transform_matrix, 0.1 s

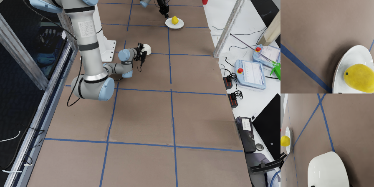R 368 -45 50, 37 76 -53, -23 -47 -85, 57. L 592 488 44, 44 -46 -77, 53 -56 64, 20. Camera 406 -1126 986, -3 57 -82, 100 5 -1
right matrix: 0.899 -0.231 0.373 0.368 -0.439 -0.474 0.763 -0.045 0.000 -0.849 -0.528 0.050; gripper: 0.057
left matrix: 0.725 0.528 0.442 0.592 0.689 -0.557 -0.464 0.488 0.001 0.640 -0.768 0.044; gripper: 0.020

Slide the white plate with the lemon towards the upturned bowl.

right matrix: 0.898 -0.231 0.374 0.368 -0.440 -0.474 0.763 -0.045 0.001 -0.850 -0.527 0.049; gripper: 0.018
left matrix: 0.725 0.527 0.443 0.596 0.688 -0.557 -0.465 0.483 0.002 0.642 -0.766 0.036; gripper: 0.021
